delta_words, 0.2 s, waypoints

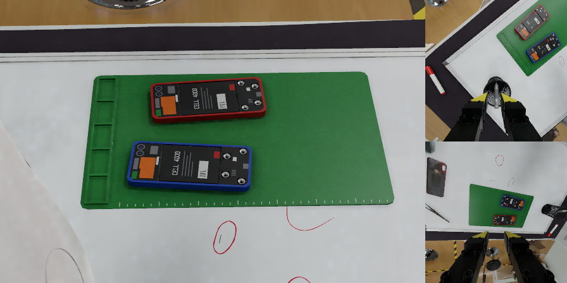R 128 560 753, -21 95 24, -97 -17 -19, 31. L -303 645 763, 0 100 -4, 78 -2 -63, 24. Camera 846, 0 73 68, 100 0 0

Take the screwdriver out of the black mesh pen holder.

R left 32 up 9 near 29 tipnear 1 ccw 22 tipright 9 close 1 L left 15 down 9 near 12 tipnear 7 cw 2 tipleft 8 close 1
